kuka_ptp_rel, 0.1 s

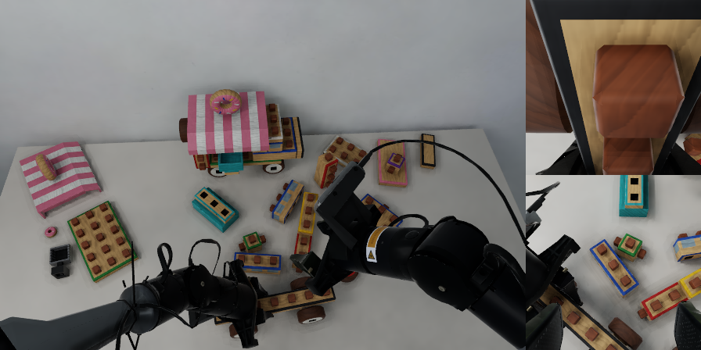R joints 42 68 -62 5 49 -8, 237 -68 258, 41 47 -78, 74 -67 -1, 61. L joints -43 96 -44 -53 23 -97, 202 6 56, 9 -51 -85, 99 14 2, 31. Camera 14 15 800, 54 -3 -84, -5 -100 0

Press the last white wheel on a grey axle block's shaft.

R: GRIP(61.4)
L: PTP_REL {A1 -0.06, A2 -0.08, A3 0.13, A4 -0.22, A5 -0.13, A6 0.16}
L: GRIP(0.0)
